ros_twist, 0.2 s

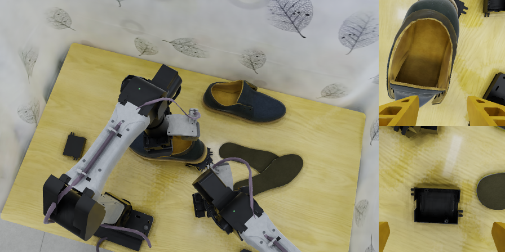R 137 -28 84, 21 12 -97, 47 -88 -1, 92. L 220 155 181, -9 -19 -98, -91 -38 16, 42. Camera 29 23 1051, 27 9 -96, 32 -95 0

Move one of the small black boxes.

right_twist: {linear: {x: -0.012, y: 0.003, z: -0.026}, angular: {x: -0.03, y: 0.03, z: -0.02}}
right_gripper: {position: 0.093}
left_twist: {linear: {x: -0.031, y: 0.088, z: -0.022}, angular: {x: 0.07, y: -0.05, z: 0.40}}
left_gripper: {position: 0.048}
